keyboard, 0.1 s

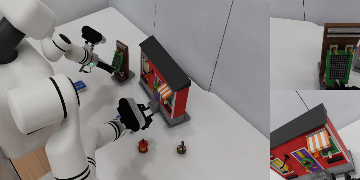R 46 848 681, 56 46 69, 48 50 -72, 22. L -93 898 950, 46 75 47, 72 0 -70, 6. Camera 989, 0 73 68, 100 0 0

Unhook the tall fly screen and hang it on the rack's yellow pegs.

R> x1 L> d2 f1 w2 i1 x4
